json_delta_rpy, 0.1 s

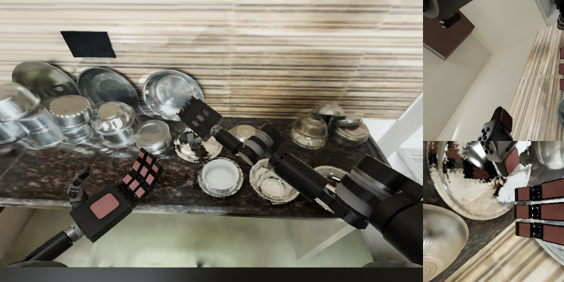R 718 73 60, 9 76 -65, 100 -8 5, 46, tips -24 92 161, -31 137 165, -36 159 142, -33 178 115. L 425 314 204, 90 22 39, -16 97 -18, 118, tips -32 -93 163, 55 -218 212, 50 -244 186, 47 -261 153. Base. Camera 110 1 685, 66 1 -75, 0 -100 -1

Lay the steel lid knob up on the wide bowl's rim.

{"right": {"position": {"x": -0.2, "y": -0.3, "z": -6.1}, "grip": 0.38}}
